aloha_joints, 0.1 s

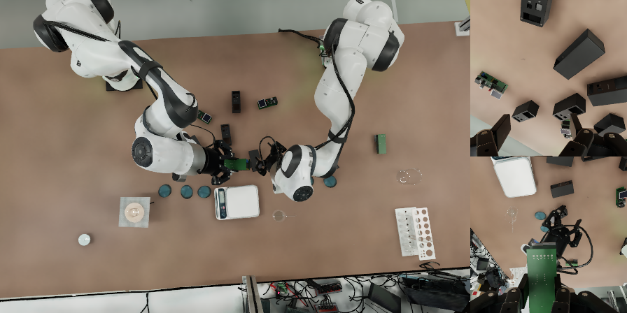R joints 69 6 -36 -93 36 120 119, 498 -32 496, 6 60 -79, -100 10 0, 35. L joints -52 32 20 -94 -40 99 -66, 425 95 180, -52 -26 -81, 70 -68 -22, 74. Camera 584 -39 1525, -11 1 -99, 7 100 0
[-0.900, 0.565, 0.356, -1.638, -0.693, 1.723, -1.151, 0.84, 1.208, 0.106, -0.632, -1.625, 0.627, 2.086, 2.077, 0.40]

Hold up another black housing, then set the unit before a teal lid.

[-0.995, 0.536, 0.363, -1.692, -0.563, 1.887, -1.049, 0.84, 1.208, 0.104, -0.632, -1.625, 0.632, 2.084, 2.077, 0.00]
